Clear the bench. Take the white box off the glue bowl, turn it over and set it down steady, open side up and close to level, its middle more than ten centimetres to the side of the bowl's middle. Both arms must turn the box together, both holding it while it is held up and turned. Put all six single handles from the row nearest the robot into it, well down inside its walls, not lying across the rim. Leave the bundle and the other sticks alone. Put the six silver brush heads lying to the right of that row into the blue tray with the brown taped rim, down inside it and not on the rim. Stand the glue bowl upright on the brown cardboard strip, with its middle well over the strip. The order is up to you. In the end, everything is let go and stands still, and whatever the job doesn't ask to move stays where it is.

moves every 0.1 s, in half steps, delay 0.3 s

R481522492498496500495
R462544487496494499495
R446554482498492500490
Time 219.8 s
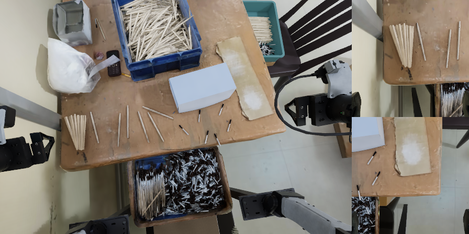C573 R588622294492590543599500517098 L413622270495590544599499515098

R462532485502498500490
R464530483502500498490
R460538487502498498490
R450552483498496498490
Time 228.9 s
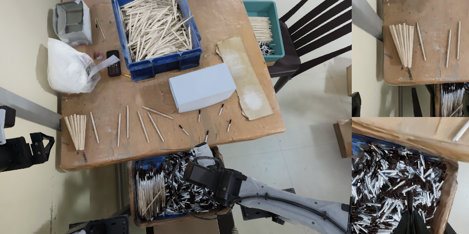C573 R527689257490594532591495541004 L413622270495590544599499515098

R431518498511508516500
R428538491510506512500
R442522494506504509500
R440520497508504512500
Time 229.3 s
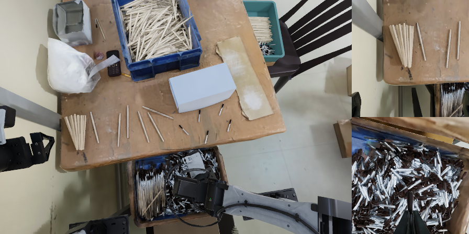C573 R520694253489593535592496539004 L413622270495590544599499515098

R429526497509504516500
R426542493510502514500
R446526496506504511500
R443526498506504511500
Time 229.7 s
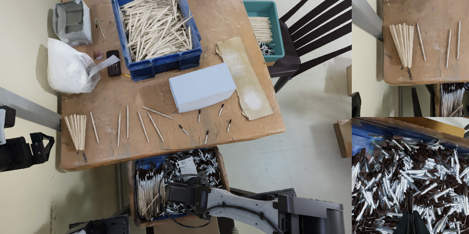C573 R514704251489592538592495539004 L413622270495590544599499515098

R433532498506504513500
R430546493504502511500
R446534494502502509500
R452524497502502509500
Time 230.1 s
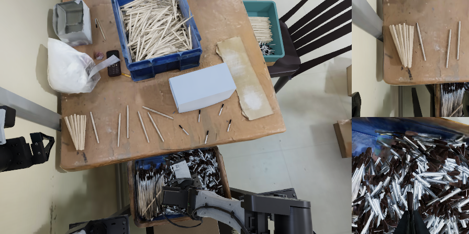C573 R509713249488591540592496538004 L413622270495590544599499515098

R453518500504502511500
R455518500504500511500
R461516501502500511500
R461510501502500511500
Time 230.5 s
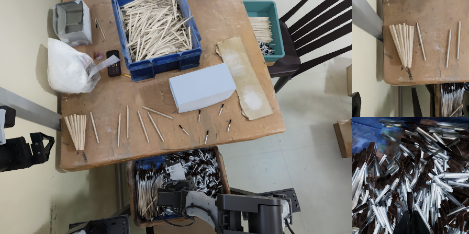C573 R505723248489591540593495537004 L413622270495590544599499515098

R459504501502500511500
R461502501502500509500
R461502501502500511500
R459502501502500511500
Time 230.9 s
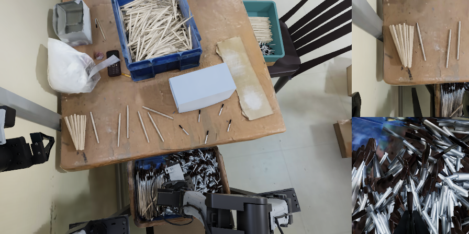C573 R504728248489591540593495538004 L413622270495590544599499515098

R462502499502500509500
R464496499502500509500
R468494498502500509500
R470492499502500509500
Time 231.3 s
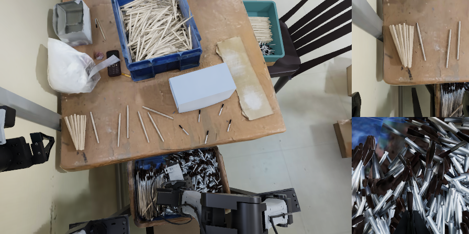C573 R503731248488591540593495538004 L413622270495590544599499515098

R470492499501500508500
R472492499501500508500
R472492499501500508500
R472492499501500508500
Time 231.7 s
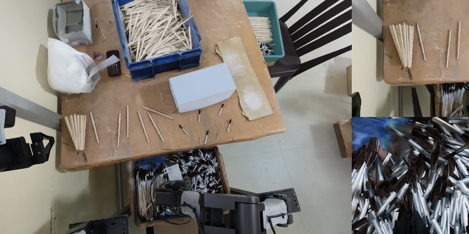C573 R502731248488590541593496538004 L413622270495590544599499515098

R472492499501500508500
R472492499501500508500
R472492499501500508500
R474492499501500506500
R474492499501500506500
R474492499501500506500
R474492499501500506500
R474492499501500508500
R476490498501500506500
R482492499
R482492499
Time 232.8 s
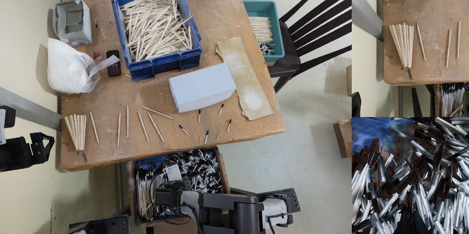C573 R502731248487590541593496538004 L413622270495590544599499515098

R486494499
R488494500
R488494500
R488494500
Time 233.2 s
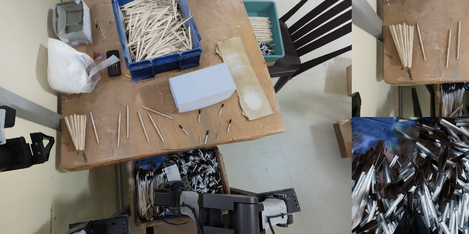C573 R500731248486590541593497538004 L413622270495590544599499515098

R488494500
R488494500
R488494500
R490494500
R494496501
R498496502
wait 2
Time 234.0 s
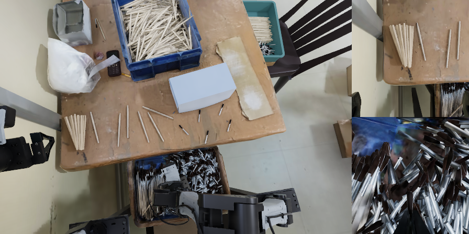C573 R499731248485590541593498538004 L413622270495590544599499515098

R509454504500500500536
R523412506500500500536
R540380513499508506519
R551370520498514510500
R577386524497526508500
